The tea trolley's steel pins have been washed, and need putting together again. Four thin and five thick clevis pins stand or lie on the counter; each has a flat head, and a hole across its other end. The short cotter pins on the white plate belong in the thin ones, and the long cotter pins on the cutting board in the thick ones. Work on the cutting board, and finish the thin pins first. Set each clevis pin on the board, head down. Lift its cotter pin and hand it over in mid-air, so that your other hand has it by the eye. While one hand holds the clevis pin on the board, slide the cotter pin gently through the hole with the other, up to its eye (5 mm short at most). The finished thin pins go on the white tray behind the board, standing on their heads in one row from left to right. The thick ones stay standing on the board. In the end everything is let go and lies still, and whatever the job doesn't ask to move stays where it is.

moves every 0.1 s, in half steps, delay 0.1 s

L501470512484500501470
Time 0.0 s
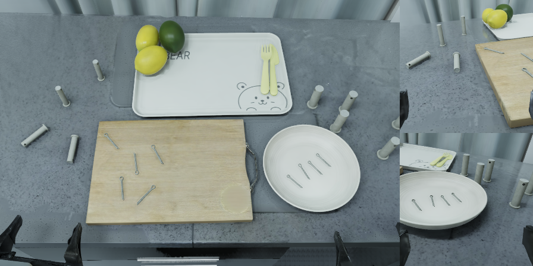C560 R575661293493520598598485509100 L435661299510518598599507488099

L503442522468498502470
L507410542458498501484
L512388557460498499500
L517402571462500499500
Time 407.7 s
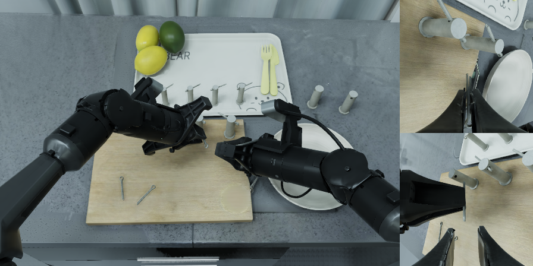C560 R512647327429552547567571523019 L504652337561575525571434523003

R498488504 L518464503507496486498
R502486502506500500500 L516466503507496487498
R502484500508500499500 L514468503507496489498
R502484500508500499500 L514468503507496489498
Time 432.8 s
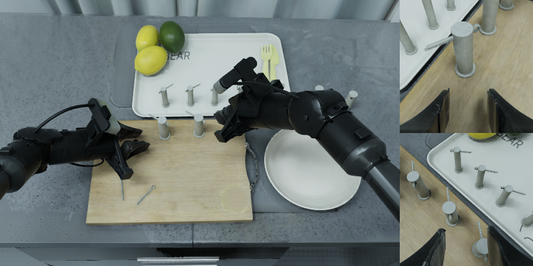C560 R516646348451572550571500570035 L473667343571558541549502413029

R588524532490534495500 L484450467496492500500
R584524533492534495500 L486450463494492500500
R586528530492534495500 L486456465494490500500
R588532528492534495500 L486460467494488500500
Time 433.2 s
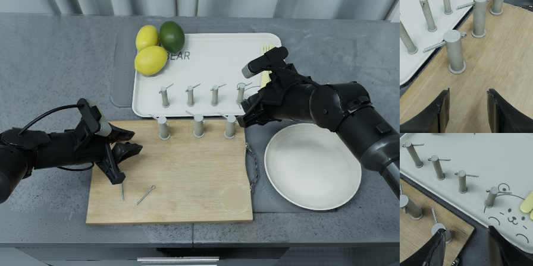C560 R530647353462574556583500555035 L471660338569560541550502413029

R586532528492534495500 L486466471494486500500
R588530528492534497500 L486470475494486500500
R590530528494534496500 L487472479494486502500
R590532526494534496500 L489474481496486502500
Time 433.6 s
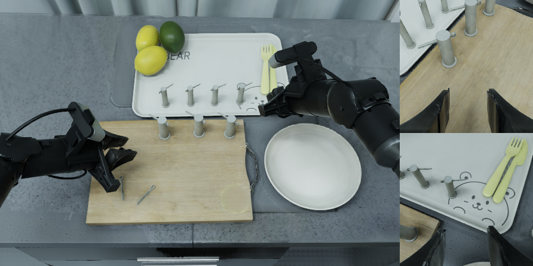C560 R543648357474576560592501539035 L469655332566562542554501416029

R590534524496534496500 L487478485498486500500
R594534524496534494500 L489480487498486500500
R592532524498534496500 L489482489498486500500
R594534522498534496500 L489482493498484500500
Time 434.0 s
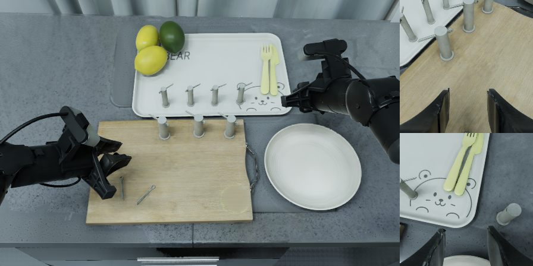C560 R557650360486577562598501520035 L467652327562565544558500418029

R596536520498534496500 L489482493500484500500
R581536517498528494500 L490486499500486500500
R573538515498524494500 L488486501502486500500
R565538514498520494500 L488488503502486500500
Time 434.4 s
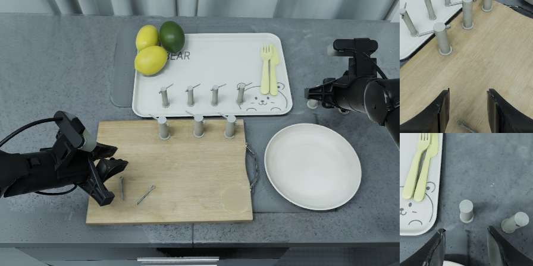C560 R571651362498577564600502502035 L466649324559566546561500421029

R553538513498516494500 L490488505502488498500
R547536511498514494500 L490490507502488498500
R541536511498512494500 L491490509502488498500
R539536511496510494500 L491490511502486498500
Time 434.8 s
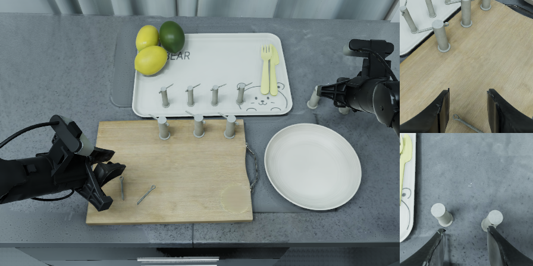C560 R578652362504576565600501492035 L465648321558566547563500422029

R535536510496508494500 L491490511502486500500
R531534508496506494500 L491492513502488500500
R529532508498506494500 L491492515504488498500
R523532509498504494500 L491492517504488498500
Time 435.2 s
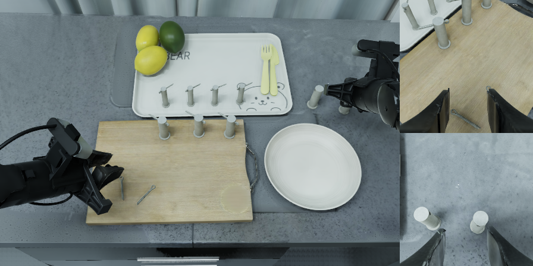C560 R582654363507576564599502487035 L465647320557567548564500423029

R521534509496504494500 L491490517504488498500
R521536511496504494500 L489490517504488498500
R519534509496502494500 L491490517504488498500
R515530509496500494500 L491492519504490498500
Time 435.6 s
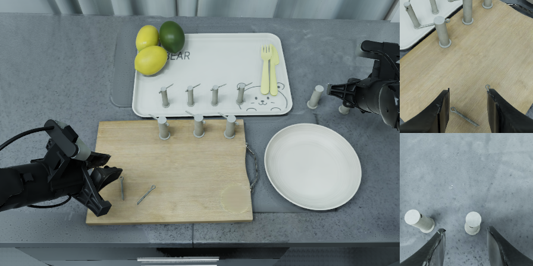C560 R584655363509576564599502484035 L464647319556567549566500425029

R513528507496498494500 L493494520504490498500
R511528507496498494500 L493496522504492498500
R509526507496498494500 L493496522504492498500
R507526508496498494500 L493496522504492498500
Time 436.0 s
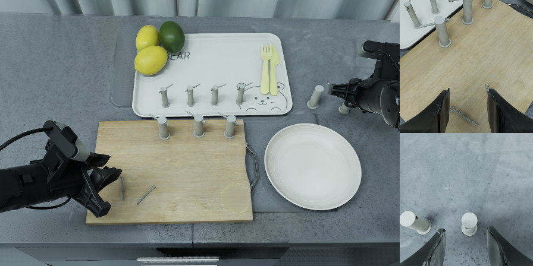C560 R585656363510576564599502483035 L464646318556567549566500425029

R506522504498498494500 L493496522504492500500
R504512502 L495496518504492498500
R502506500 L497496514502494498500
R502502500 L499496508
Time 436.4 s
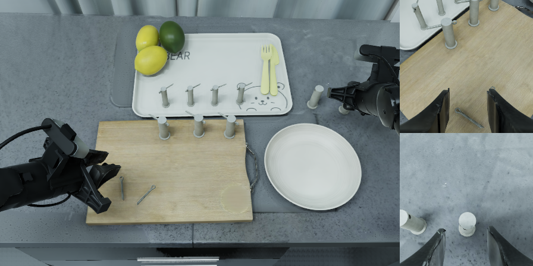C560 R586658364511577563599499484035 L463646320554566552568501427029

hold
hold
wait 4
R503516510498508500500
R503530518498514502500
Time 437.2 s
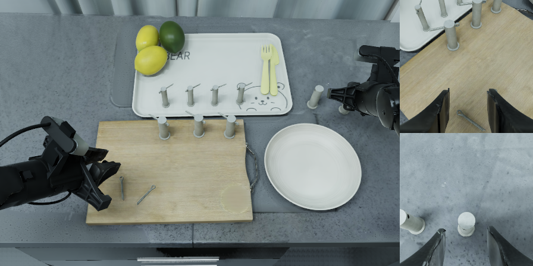C560 R586659364511577563599499484035 L463646321554566552569501427029

R501530518500514502500
R499522520502510502500
R497514520504508500500
R497514518502506500500
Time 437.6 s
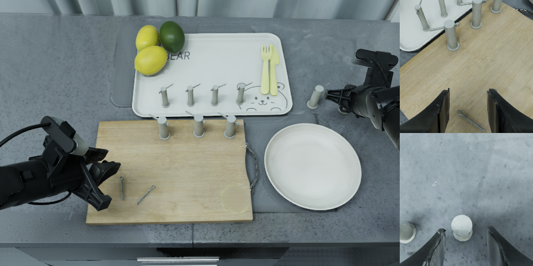C560 R587665366516578561597499477035 L463646321554566552569501427029

R497512516
R497506514
R497502514
R497498512
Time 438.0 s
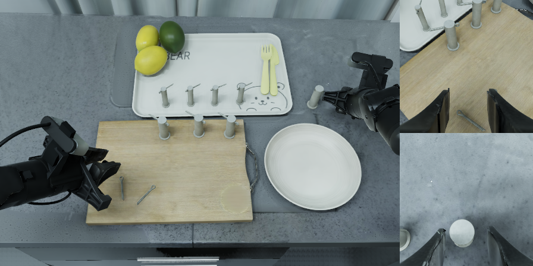C560 R587669368517578560597499474035 L463646321554566552569501427029

R497498510
R499498512
R499496510
R499494508
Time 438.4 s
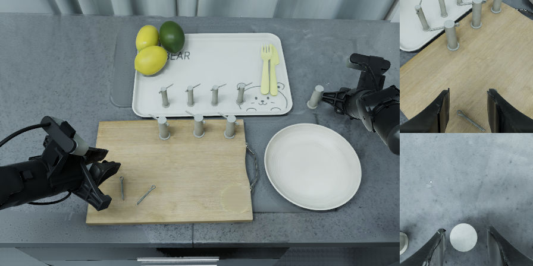C560 R587671369517578560597499475035 L463646321554566552569501427029

R498488506
R498486504
R498486504
R498486504
R498488504
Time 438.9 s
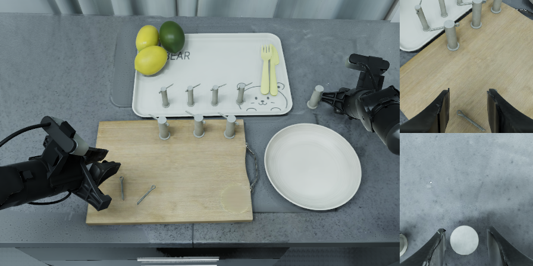C560 R587671369517578561597499475035 L463646321554566552569501427029

R498492502
R498494500
hold
hold
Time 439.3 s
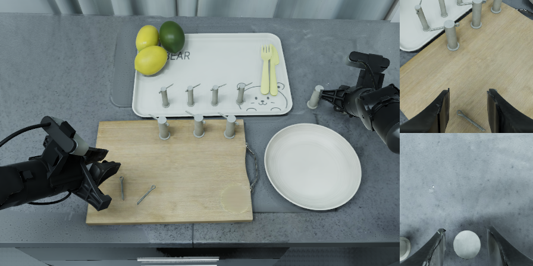C560 R587670370517577562597499475035 L463646321554566552569501427029

hold
hold
hold
hold
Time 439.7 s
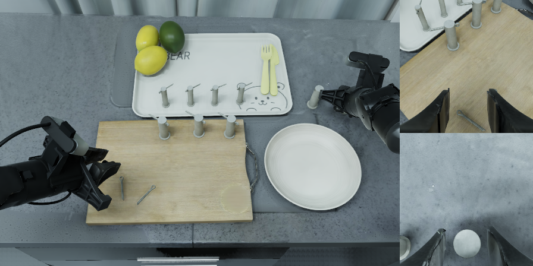C560 R587670370517577561597499475035 L463646321554566552569501427029

hold
R500498498502502500464
R500498498502502500464
R500500500500502500478
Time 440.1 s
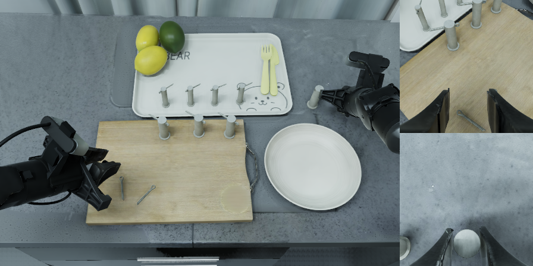C560 R587670370517577561597499474020 L463646321554566552569501427029

R500502498500500500482
R500500498500500500482
R500500500500500500482
R500464506
R499428510500500498490
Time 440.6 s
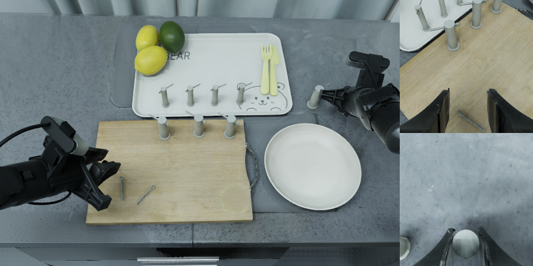C560 R587670369518577561596499473019 L463646321554566552569501427029

R472396508500490498490
R446380502500480498490
R425400489498470500490
R417428481498468500490
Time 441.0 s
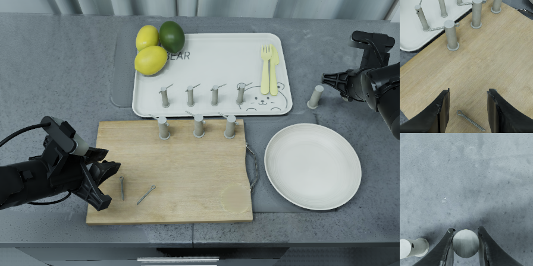C560 R583656370516578561598497478019 L463646321554566552569501427029

R414450478498466500490
R416462475498466500490
R414466474500464502490
R418470473500466502490
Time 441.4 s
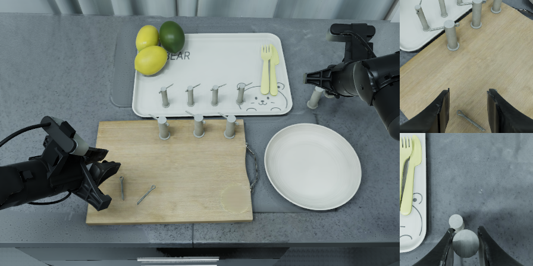C560 R570649366505580560600497497019 L463646321554566552569501427029

R418478471500464502490
R416488465500464502490
R422494465498466502490
R419500461498466504490
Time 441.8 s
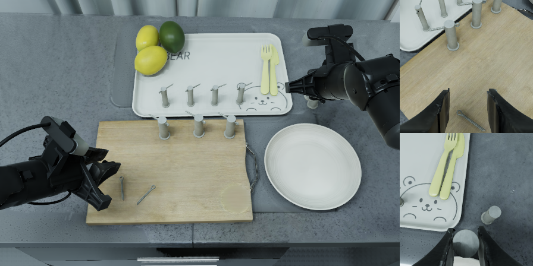C560 R557645361493580560599497516019 L463646321554566552569501427029

R419504459500464504490
R423506461500466504490
R421508459500466506490
R419508459502466506490
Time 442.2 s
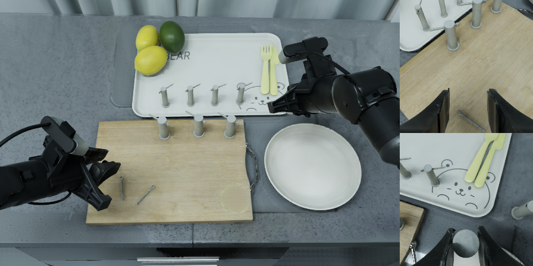C560 R545646352481581555593497536019 L463646321554566552569501427029

R421508459503466508490
R423514455505466508490
R425518453505466508490
R425520451505468508490
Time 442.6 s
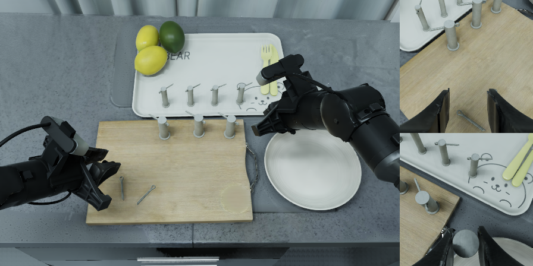C560 R536648345472581552586497551019 L463646321554566552569501427029

R429526451503468508490
R430532448503470510490
R445528460503476510490
R454530465503482508490
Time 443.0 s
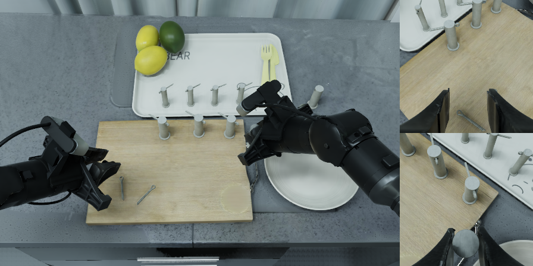C560 R526652335462580547575497566019 L463646321554566552569501427029

R460530471501486508490
R466526478501490508490
R473528484501492508490
R477526489501496508490
